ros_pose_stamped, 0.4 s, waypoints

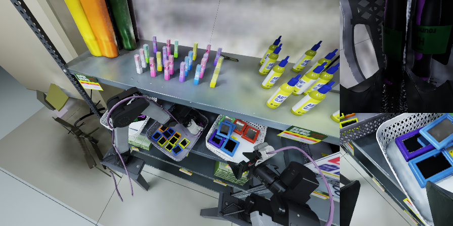R 162 -208 142, 66 67 -34, 71 -70 0, 86. L 391 64 39, 65 -43 -62, -57 26 -78, 25. Camera -120 1 700, 58 22 -79, 35 -94 0
right_pose: {position: {x: 0.1615, y: -0.2083, z: 0.1418}, orientation: {x: -0.756, y: -0.314, z: -0.529, w: 0.222}}
right_gripper: {position: 0.0865}
left_pose: {position: {x: 0.3912, y: 0.0637, z: 0.0385}, orientation: {x: -0.465, y: 0.772, z: -0.393, w: 0.185}}
left_gripper: {position: 0.0252}

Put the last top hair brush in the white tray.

right_pose: {position: {x: 0.1615, y: -0.2083, z: 0.1424}, orientation: {x: -0.756, y: -0.314, z: -0.530, w: 0.222}}
right_gripper: {position: 0.0870}
left_pose: {position: {x: 0.3825, y: 0.0668, z: 0.0587}, orientation: {x: -0.465, y: 0.772, z: -0.392, w: 0.185}}
left_gripper: {position: 0.0000}
